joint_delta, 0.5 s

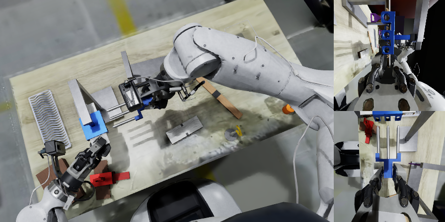R joints -11 -51 18 -91 -10 -40 66, 438 -44 221, -1 57 -82, 100 0 -1, 25. L joints 95 -79 -95 -106 -15 1 -62, 383 110 215, 50 -86 1, 0 1 100, 7. Camera 219 -15 908, 24 -11 -96, -40 -91 0

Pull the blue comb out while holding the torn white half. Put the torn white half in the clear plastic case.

R439509488503413507433475 L500500500500500500500493
